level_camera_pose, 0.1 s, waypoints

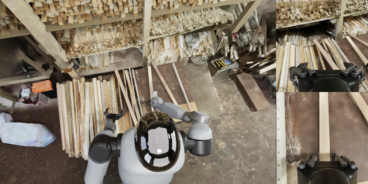R 114 1566 463, -3 94 34, 100 1 5, 30. L -194 1312 330, 7 57 82, 100 2 -10, 102. Camera 1579, -1 94 33, 100 1 0
R528891366497594534600501505030 L452828332507557582600502490102

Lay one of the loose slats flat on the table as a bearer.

R530886366497594534600501506000
